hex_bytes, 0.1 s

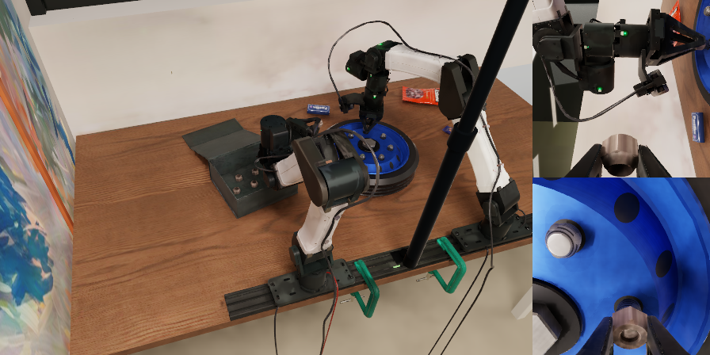R 313 811 1047, 0 100 0, 18 0 98, 20. L 129 680 883, 67 2 74, 1 100 -3, 20. Camera 912, 0 70 71, 100 0 0

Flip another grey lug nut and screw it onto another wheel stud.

8098027FD803801A8FDDF800800800800800800E77
